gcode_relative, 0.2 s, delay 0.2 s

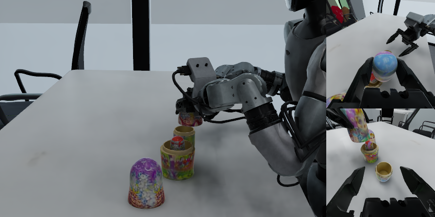R 259 -112 95, 51 77 -39, 83 -56 -3, 81. L 264 -1 158, 37 -83 -41, -91 -41 0, 46. Camera 247 907 460, 8 -94 -32, -100 -8 0

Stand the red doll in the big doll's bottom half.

T1 G91 G1 X-5.9 Y-13.5 Z-13.6 A2.4 B-1.8 C-0.7 S81.8
T2 G91 G1 X4.5 Y-30.4 Z-7.3 A0.0 B0.1 C-5.5 S1.9
